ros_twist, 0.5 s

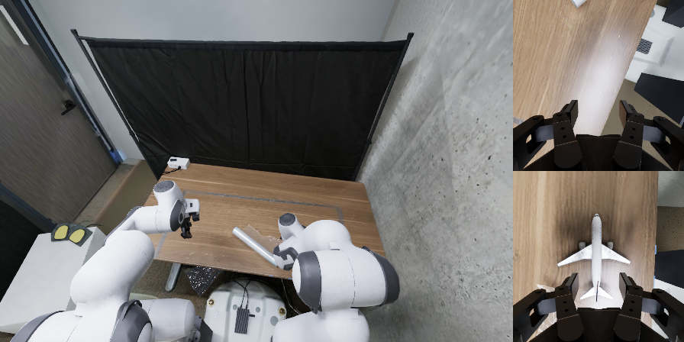R 371 -251 80, 0 -26 -96, -100 -2 0, 50. L 361 272 239, 2 -6 -100, -95 -31 0, 50. Camera -90 -57 1151, 69 4 -72, 9 -100 3

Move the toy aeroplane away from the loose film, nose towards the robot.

right_twist: {linear: {x: -0.001, y: -0.001, z: 0.000}, angular: {x: 0.00, y: -0.01, z: 0.00}}
right_gripper: {position: 0.050}
left_twist: {linear: {x: 0.000, y: 0.000, z: 0.000}, angular: {x: 0.00, y: 0.00, z: 0.00}}
left_gripper: {position: 0.050}
